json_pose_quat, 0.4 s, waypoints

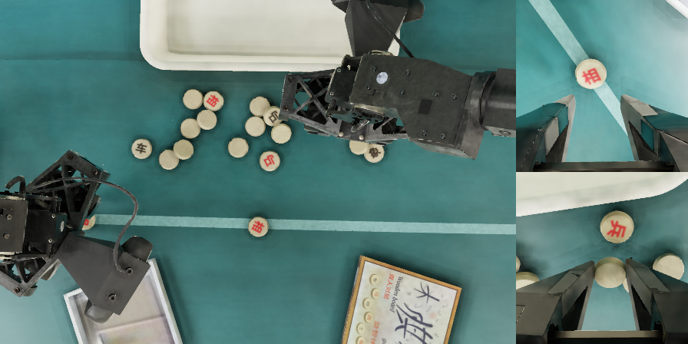R 98 -91 32, 0 2 -100, -14 -99 -2, 21. L -23 222 34, 0 0 -100, -85 52 0, 32. Camera -10 2 863, 5 1 -100, 2 -100 -1
{"right": {"position": [0.098, -0.091, 0.032], "rotation": [0.010, -0.997, 0.072, -0.001], "gripper": 0.021}, "left": {"position": [-0.023, 0.222, 0.034], "rotation": [0.001, -0.488, 0.873, -0.002], "gripper": 0.032}}

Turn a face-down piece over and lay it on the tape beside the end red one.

{"right": {"position": [0.068, -0.073, 0.081], "rotation": [0.232, -0.969, -0.066, -0.056], "gripper": 0.011}, "left": {"position": [-0.024, 0.194, 0.069], "rotation": [-0.086, -0.458, 0.874, -0.136], "gripper": 0.045}}
